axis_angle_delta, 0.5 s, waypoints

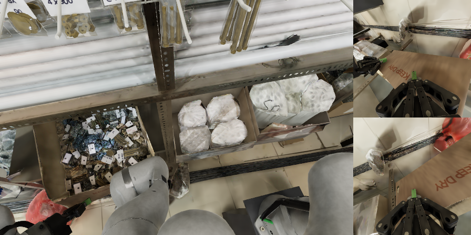R 252 133 114, 47 12 -88, 20 95 24, 0. L 214 358 113, 48 -62 -62, 14 76 -64, 1. Camera 100 -10 1002, 43 -10 -90, -22 -98 0

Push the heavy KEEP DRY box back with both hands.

right position: -0.3 -0.1 -0.1; rotation: 0.01 0.99 -0.16 1.1
left position: 0.0 -0.1 0.0; gripper: 0.0
